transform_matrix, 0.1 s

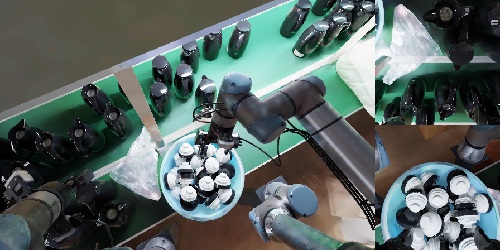R 291 -55 306, -32 25 -92, 45 89 8, 87. L 363 393 415, 44 4 -90, -8 100 0, 88. Camera 191 90 1016, 31 -13 -94, -39 -92 0
right matrix: -0.834 0.450 -0.317 0.291 0.386 0.889 0.246 -0.055 0.393 0.082 -0.916 0.306; gripper: 0.087
left matrix: -0.893 -0.081 0.443 0.363 -0.072 0.997 0.036 0.393 -0.445 0.000 -0.896 0.415; gripper: 0.088

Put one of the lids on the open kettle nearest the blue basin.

right matrix: -0.657 0.572 -0.490 0.262 0.451 0.820 0.352 0.025 0.604 0.010 -0.797 0.262
